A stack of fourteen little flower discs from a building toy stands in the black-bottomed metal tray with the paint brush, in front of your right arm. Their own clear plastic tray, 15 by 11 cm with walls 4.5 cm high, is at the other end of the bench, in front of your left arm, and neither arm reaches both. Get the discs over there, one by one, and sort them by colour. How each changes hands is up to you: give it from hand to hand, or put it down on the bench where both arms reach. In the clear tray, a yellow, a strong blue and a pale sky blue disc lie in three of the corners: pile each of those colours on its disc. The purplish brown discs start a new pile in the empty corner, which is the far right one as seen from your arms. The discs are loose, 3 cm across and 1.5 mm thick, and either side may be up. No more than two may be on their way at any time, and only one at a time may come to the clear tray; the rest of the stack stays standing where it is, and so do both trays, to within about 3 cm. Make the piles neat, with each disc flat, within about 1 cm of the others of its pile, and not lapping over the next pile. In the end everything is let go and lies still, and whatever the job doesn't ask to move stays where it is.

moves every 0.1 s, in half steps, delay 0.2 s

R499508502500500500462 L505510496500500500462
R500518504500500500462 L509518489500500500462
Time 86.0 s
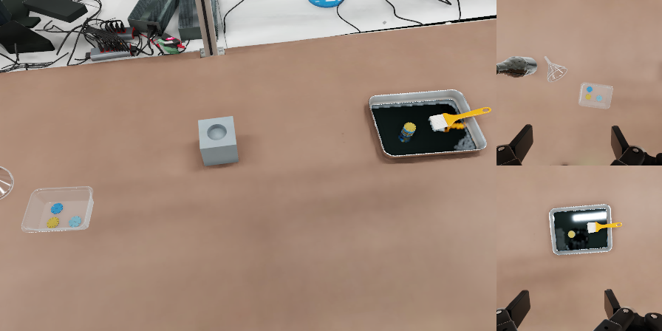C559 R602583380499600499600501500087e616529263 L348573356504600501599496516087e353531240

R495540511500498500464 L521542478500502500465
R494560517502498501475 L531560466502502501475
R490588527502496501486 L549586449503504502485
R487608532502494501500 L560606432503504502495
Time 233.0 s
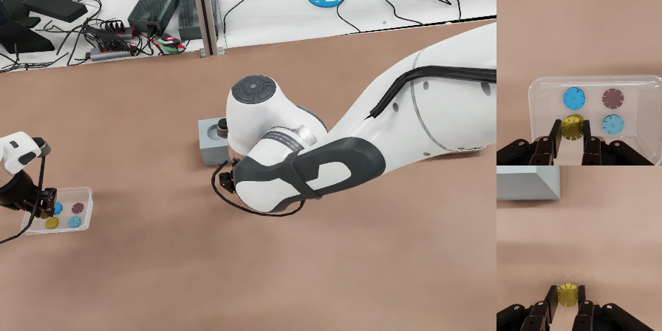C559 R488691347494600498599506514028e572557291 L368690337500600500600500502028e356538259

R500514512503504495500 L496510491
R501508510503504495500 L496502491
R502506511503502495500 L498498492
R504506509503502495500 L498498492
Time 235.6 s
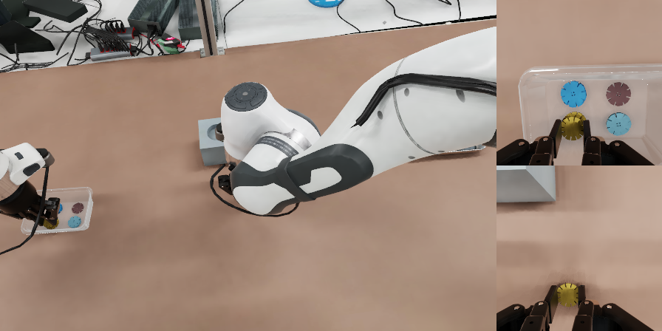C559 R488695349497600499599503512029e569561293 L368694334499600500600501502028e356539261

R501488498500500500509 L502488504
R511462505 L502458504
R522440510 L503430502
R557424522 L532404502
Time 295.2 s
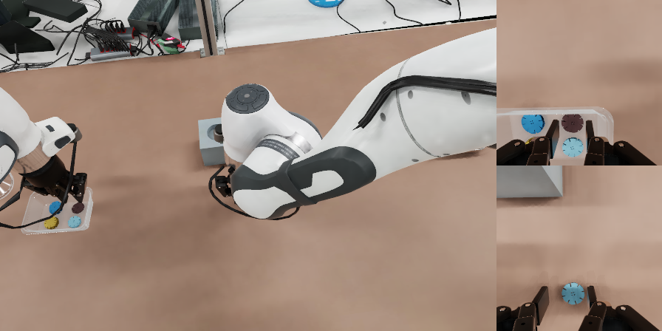C559 R487692348495600500599505513049e571558292 L384688346500600499600500502034e361542265

R659406545 L684478487498494499516
R667424543495498497500 L686496491497494501516
R667436540495498497500 L684504501497494501513
R663440538 L682508509499494502500
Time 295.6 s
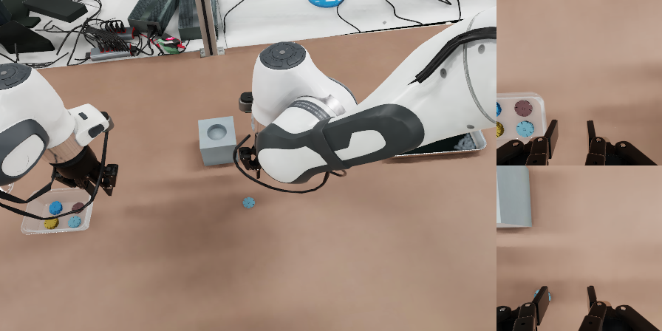C559 R506679359496600501599504511049e582549290 L412678344501600500600499500046e368541262

R659440537 L681510514499494502500
R656440538 L680510515499494502500
R655440540 L682508516499494502500
R653440539 L685508519501494503500
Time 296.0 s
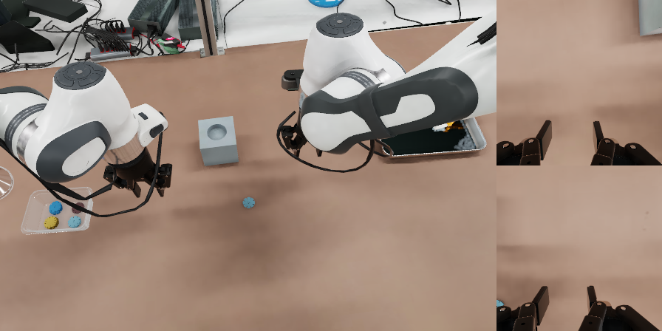C559 R529675369497600501599503511049e591544289 L440678343501600499600499500050e377546266

R651440539496496500500 L687514520501494503500
R649440538 L688520521501494503500
R633442533 L664542522499494502500
R620446527 L641562524499494502500
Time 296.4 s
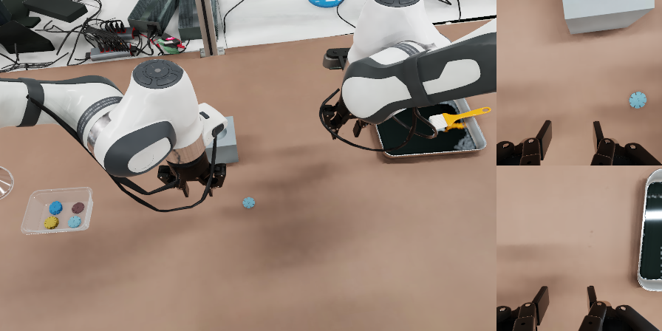C559 R551671379498600501599502511049e598541289 L468679343500600500600500500050e389557271

R596450516496496502500 L597578526499494502500
R579454510496496502500 L564584529501492503500
R557458501494496501500 L534570529502492501500
R543462496493496503500 L516554527502494501500
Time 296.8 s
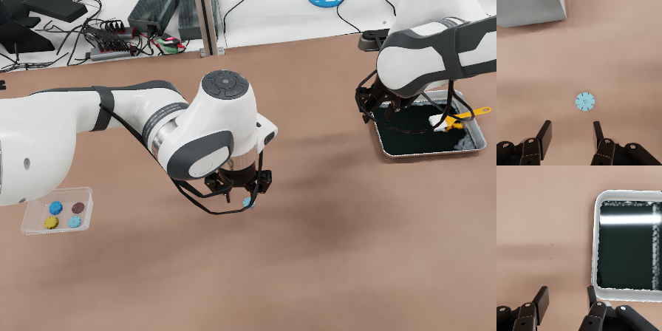C559 R567667386498600502599502511049e603539288 L486688342500600498600500500050e400570276

R529464492493496503500 L508530524503494502500
R521466492495496504500 L505516522504494500500
R515466491495498504500 L505504518504494500500
R512466489495498504500 L503500514504494500500
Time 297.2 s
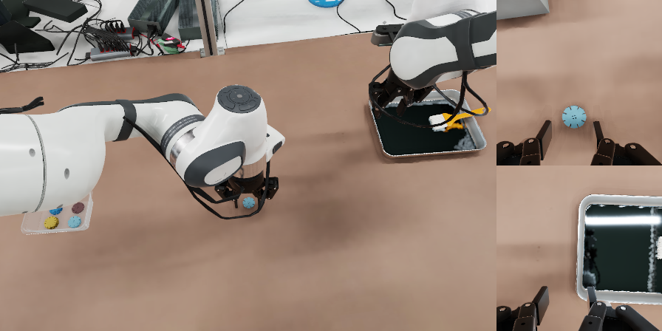C559 R572667387498600502599501511049e605539288 L487696344500600497600500500050e403577278

R509468489496498502500 L503498514504494500500
R508468488496496502500 L501498513504496500500
R508468488496496502500 L500498512
R508468488496496502500 L500500512
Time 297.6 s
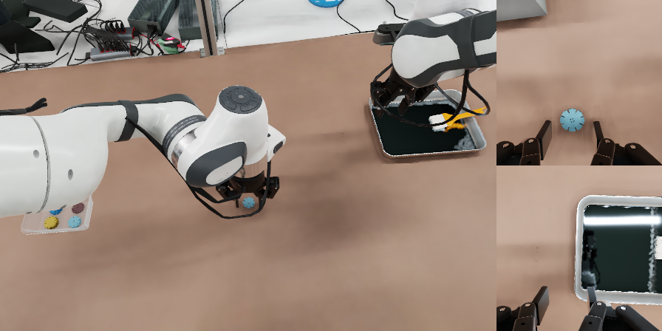C559 R572666387498600502599502511049e605539288 L488696344500600498600500501050e404578278

R508470488 L501500510
R505478492 L502500508
R503490495 L502500504
R500500496
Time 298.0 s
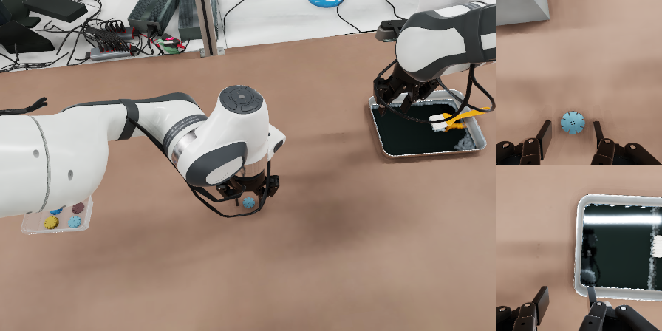C559 R573662386497600500599503512049e606538286 L488696345499600499600501502050e404578278

R498508496
R498510496
R498508499
R499506502
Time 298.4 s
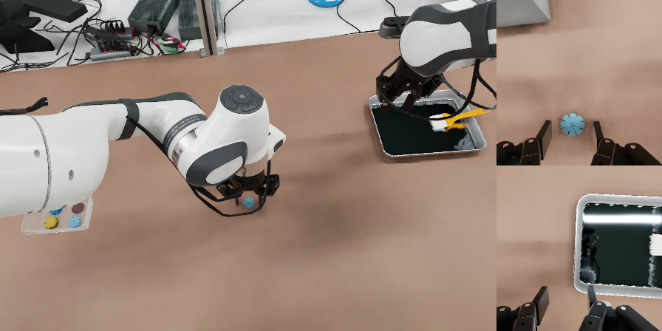C559 R574662385497600500599503513049e606537286 L488696345499600500600501502050e404578278

R500504504
R498502506
R498502506
R498502506
R498502506
R498502506 L499504502
R498502506 L499508502
R498502506 L499512502498500499490
R498500506 L499512502498500499490
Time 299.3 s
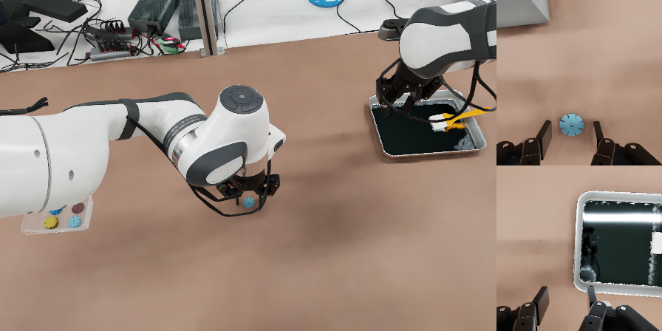C559 R574662385497600499599503513049e606537286 L488696346499600500600501502050e404578278

R498500506 L498512503500500500492
R498500503 L500508504
L501506503
L501504503
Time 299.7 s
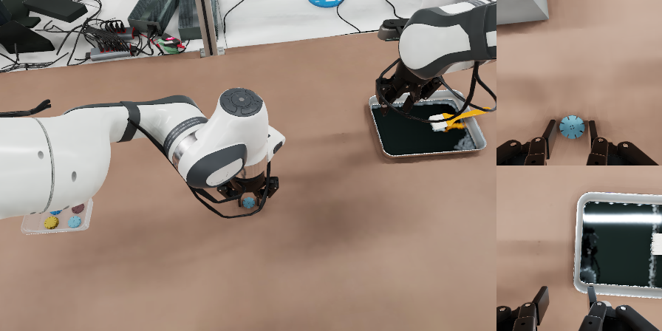C559 R574663385497600500599503513049e606537286 L488698345499600499600501502040e404579278

hold
hold
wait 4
L499502502500500500484
L499502502500500500484
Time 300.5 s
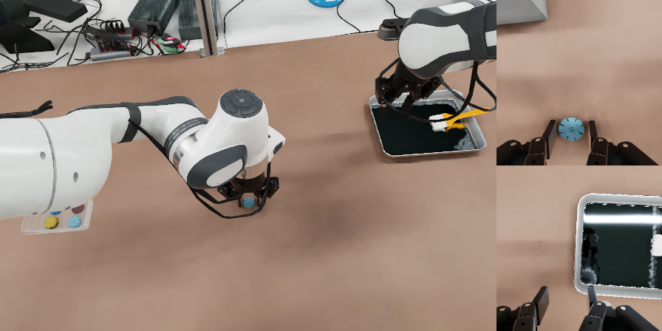C559 R573663386497600500599503513049e606537286 L488698346500600500600500502040e404580279

L497502501500500500486
L495498497
L495498497
L495498497
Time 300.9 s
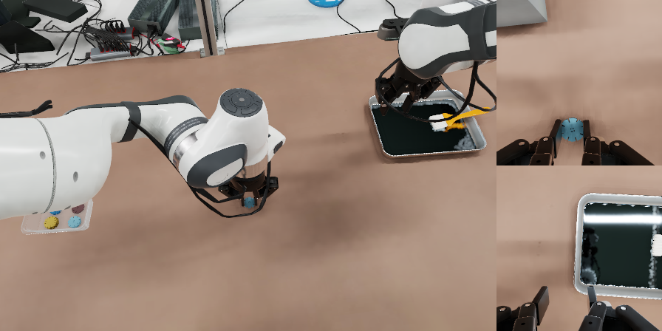C559 R573663386497600500599503513049e606537286 L488698346500600500600500503027e404580279

L495498497
L495498497
L495498497
L495498497
L495498497
L495498497
L495498497
L495498497
L495498497
L498498496
L498498496
hold
L501486498497500501482
L501474498
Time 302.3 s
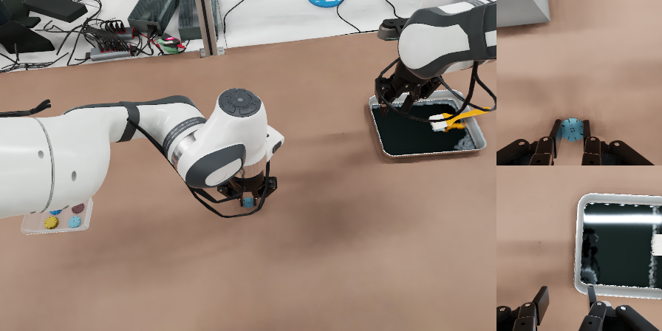C559 R573663386497600500599503513049e606537286 L487698346500600500600500503027e404579279

L497444498
L489416495
L446396487
L409388480
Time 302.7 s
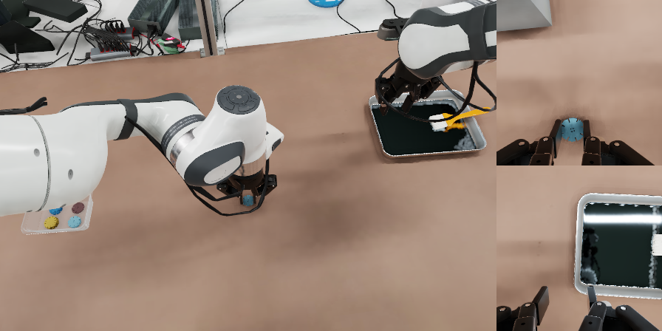C559 R573663386497600500599503513049e606537286 L487695347500600501600500503027e402577278

L359412472
L326438465494502501490
L308464458
L306480454
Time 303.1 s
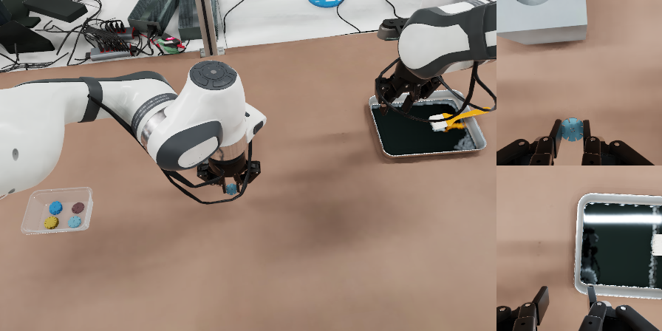C559 R573663386497600500599503513049e606537286 L471681348498600501600502504027e393563275

L309486454
L315486455
L320482459
L324480464
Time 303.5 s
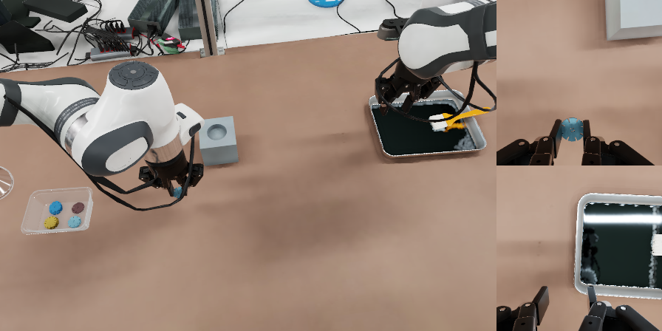C559 R573663386497600500599503513049e606537286 L444681345498600499600502504027e380550270

L325480469
L326480475
L327480477503504495490
L329480481503504495490
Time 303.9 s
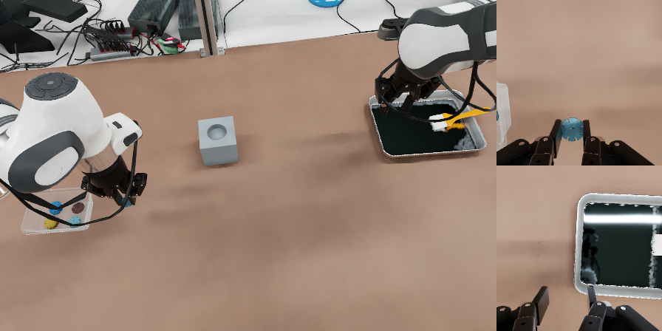C559 R573663386497600500599503513049e606537286 L415681340498600498600502504027e369541262

L355498486503504495490
L381516490
L436540497
L478558505
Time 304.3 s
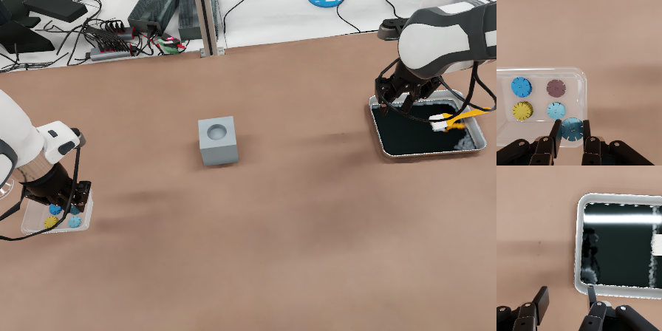C559 R573663386497600500599503513049e606537286 L384682335498600498600502504027e361536255

L507556514
L518552521
L516538527
L514528530
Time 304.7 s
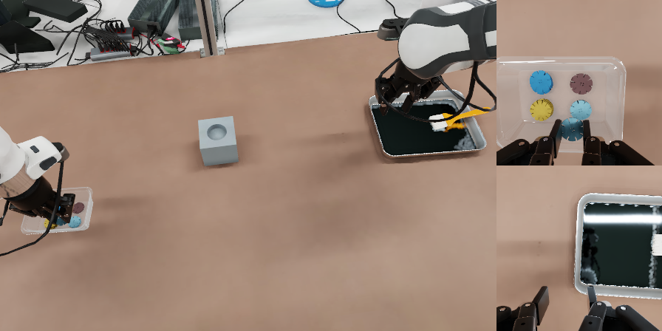C559 R573663386497600500599503513049e606537286 L380690332500600499600500504027e359537257

L511514531
L510506533
L512502534
L512500534
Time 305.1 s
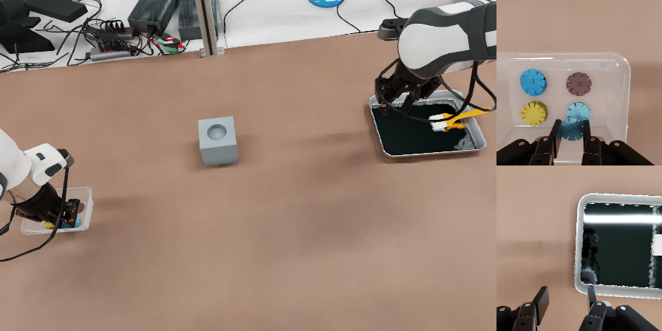C559 R573663386497600500599503513049e606537286 L380693332500600498600500504027e360539260

L512500534
L509502530
L506504520
L504504509
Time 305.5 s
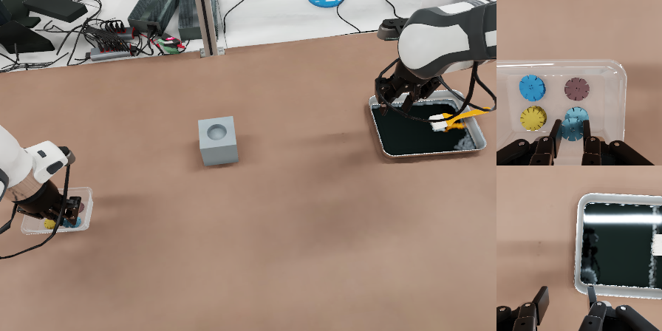C559 R573663386497600500599503513049e606537286 L381693334500600500600500503027e360539261

hold
hold
L498498496
L498496496
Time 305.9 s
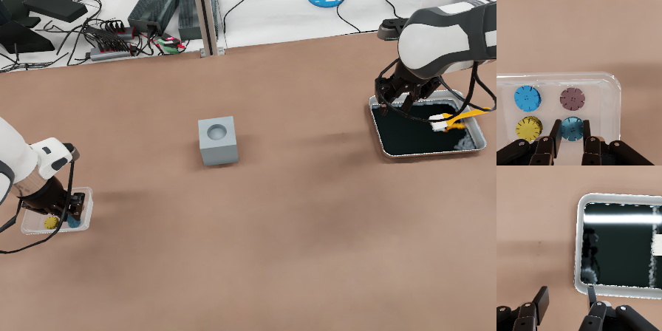C559 R573663386497600500599503513049e606537286 L382694336500600500600500502027e360540263

L498496496
L498496496
L498496496
L498496496
L498496496
L499496497
L499496497
L498496499
L500502496
L501508491
L499512490
L500512488
L501512491500500500514
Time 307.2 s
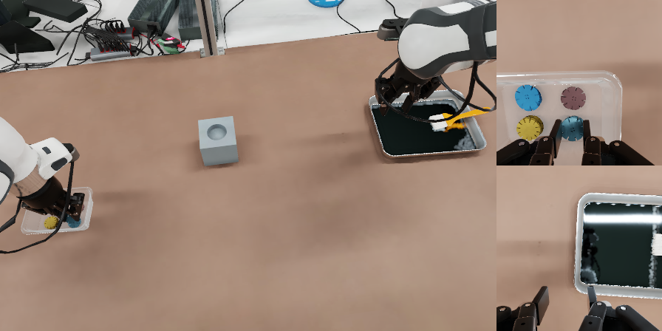C559 R573663386497600500599503513049e606537286 L382694336500600499600500502027e360540263

L502510494500498500507
L502496497500498500507
L502484497
L502452497502498501506
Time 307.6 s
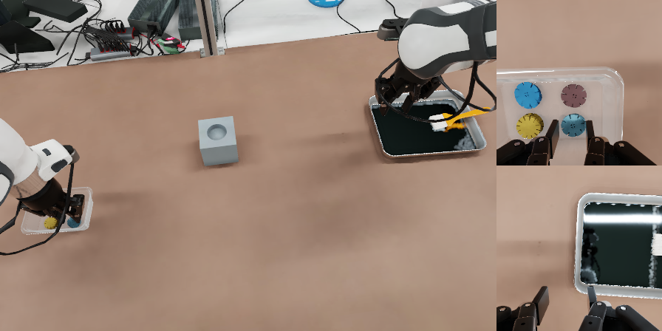C559 R573663386497600500599503513049e606537286 L382694335500600499600500502034e360540262

L502424497502498501506
L498394492501498498505
L494374484
L484386473
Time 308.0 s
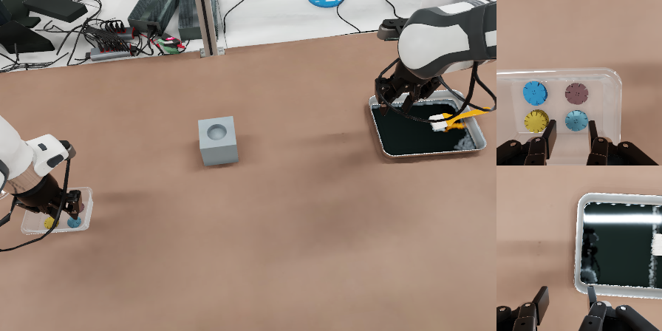C559 R573663386497600500599503513049e606537286 L381686336499600499600501502040e360537256

L473404464
L471436460
L474460462
L482480469
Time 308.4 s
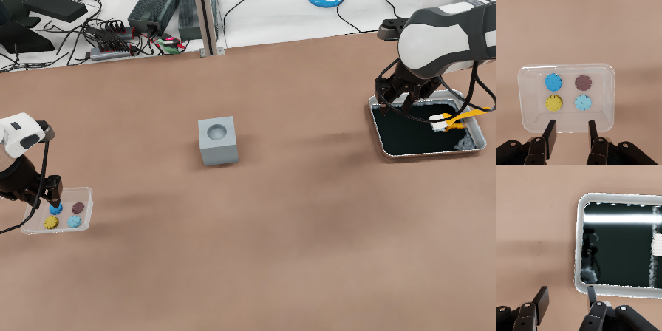C559 R573663386497600500599503513049e606537286 L378671334499600499600501502040e359532245

L488492478
L495498485
L499502490
L502504494
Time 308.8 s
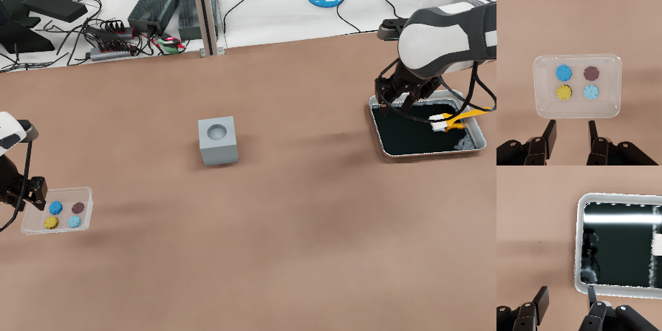C559 R573663386497600500599503513049e606537286 L375667331499600499600501502040e358530237

L502504494
L503504495
L502504497
hold
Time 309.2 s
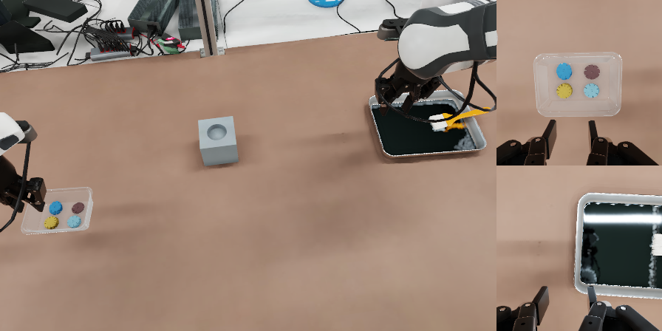C559 R573663386497600500599503513049e606537286 L375667330499600499600501502040e358530237

hold
hold
hold
hold
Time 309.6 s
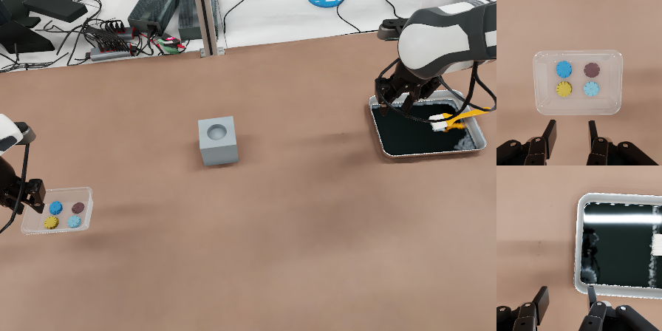C559 R573663386497600500599503513049e606537286 L374667329500600498600500503040e358530237

hold
hold
hold
hold
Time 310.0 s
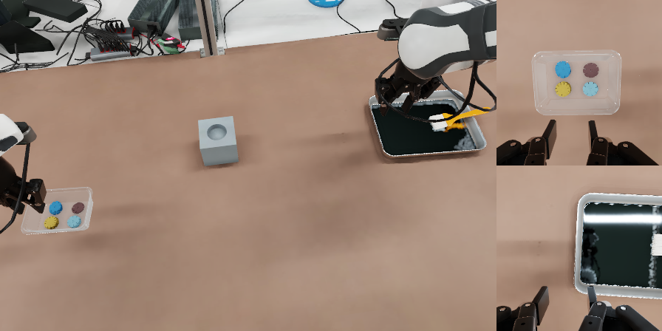C559 R573663386497600500599503513049e606537286 L375667329500600499600500503040e358530237

hold
hold
hold
hold
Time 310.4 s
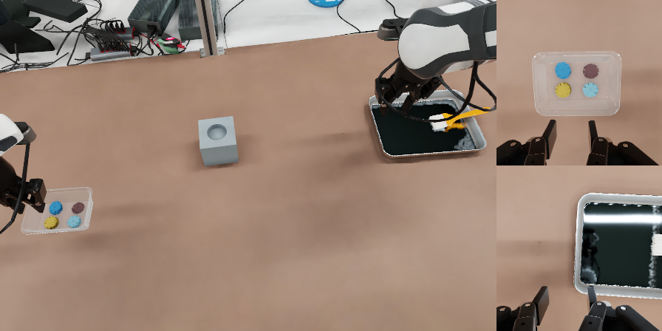C559 R573663386497600500599503513049e606537286 L375667330500600499600500503040e358530237

hold
hold
hold
hold
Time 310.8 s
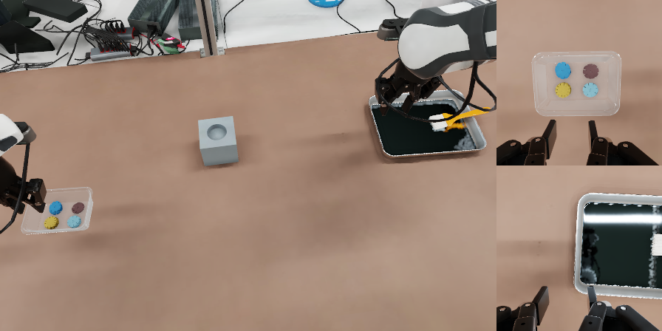C559 R573663386497600500599503513049e606537286 L375667330500600499600500503040e358530237

hold
hold
hold
hold
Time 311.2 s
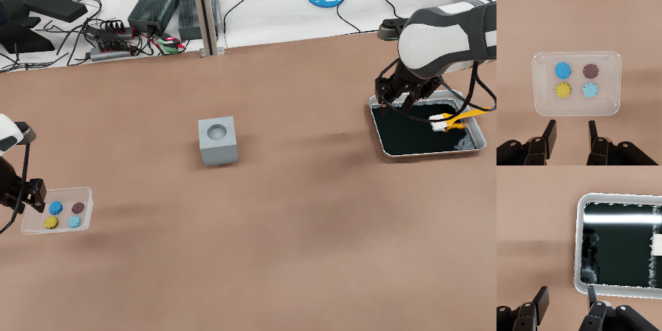C559 R573663386497600500599503513049e606537286 L375667330500600499600500503040e358530237

done
